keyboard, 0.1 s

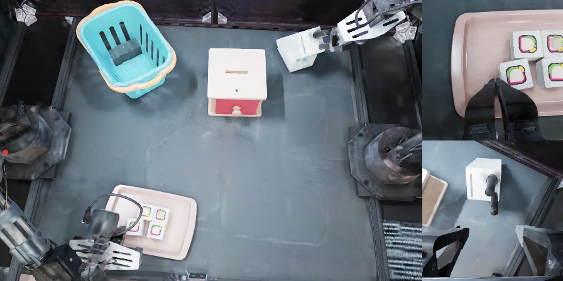R 320 627 494, -15 94 30, 92 2 40, 61. L -207 805 83, 13 77 62, 98 -2 -18, 0. Camera 827, 1 93 36, 100 -1 0

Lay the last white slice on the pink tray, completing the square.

L> d3 s1
